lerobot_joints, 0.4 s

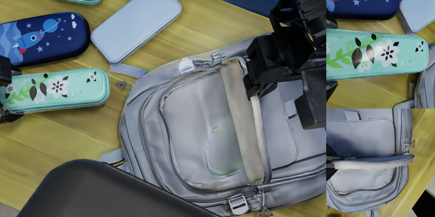R joints -85 -20 106 -70 20 -76 50, 353 -61 220, -32 6 -94, -54 81 23, 6. L joints 57 39 19 -122 -8 20 -51, 177 355 65, 24 -40 -88, -85 -52 0, 79. Camera 156 14 914, 15 7 -99, 43 -90 0
{"right_j1.pos": -85.2, "right_j2.pos": -19.5, "right_j3.pos": 106.0, "right_j4.pos": -69.8, "right_j5.pos": 20.3, "right_j6.pos": -75.7, "right_j7.pos": 50.4, "right_grip.pos": 5, "left_j1.pos": 56.9, "left_j2.pos": 39.1, "left_j3.pos": 19.5, "left_j4.pos": -121.5, "left_j5.pos": -7.8, "left_j6.pos": 19.9, "left_j7.pos": -51.3, "left_grip.pos": 74}

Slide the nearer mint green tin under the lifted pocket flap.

{"right_j1.pos": -85.2, "right_j2.pos": -19.5, "right_j3.pos": 106.0, "right_j4.pos": -69.8, "right_j5.pos": 20.3, "right_j6.pos": -75.7, "right_j7.pos": 50.4, "right_grip.pos": 0, "left_j1.pos": 58.2, "left_j2.pos": 38.9, "left_j3.pos": 20.8, "left_j4.pos": -123.8, "left_j5.pos": -7.6, "left_j6.pos": 20.8, "left_j7.pos": -51.6, "left_grip.pos": 35}
